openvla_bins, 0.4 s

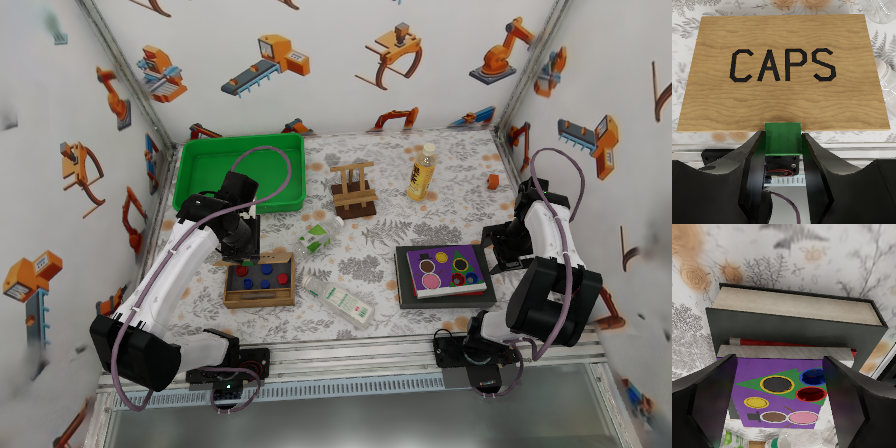R 397 89 939, 11 50 86, 13 85 -51, 70. L -208 80 865, 1 25 97, 100 -5 0, 30. Camera 950, -2 -52 -85

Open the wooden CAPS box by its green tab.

128 128 128 128 128 128 187 128 128 128 129 128 128 121
